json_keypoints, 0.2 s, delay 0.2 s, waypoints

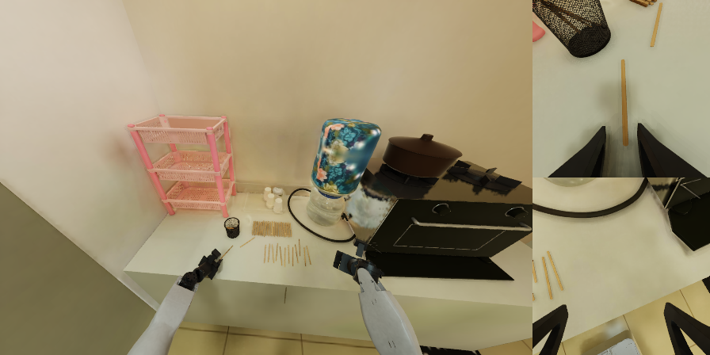R 481 -312 189, 55 -25 -79, -45 -89 -3, 89. L 585 306 15, 77 -35 -54, -55 -79 -27, 30. Base. Camera 154 59 853, 83 -1 -56, 0 -100 2
{"right": {"points": [414.1, -281.6, 283.9, 505.1, -263.4, 190.3, 456.3, -360.8, 187.4]}, "left": {"points": [493.2, 347.8, 79.6, 571.5, 286.0, 8.3, 599.0, 325.6, 21.8]}, "base": [0.0, 0.0, 0.000]}

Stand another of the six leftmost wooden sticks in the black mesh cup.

{"right": {"points": [413.2, -282.7, 283.2, 504.6, -264.2, 190.2, 455.6, -361.4, 186.4]}, "left": {"points": [494.8, 348.3, 76.0, 581.8, 299.9, 8.3, 592.7, 315.8, 13.8]}}
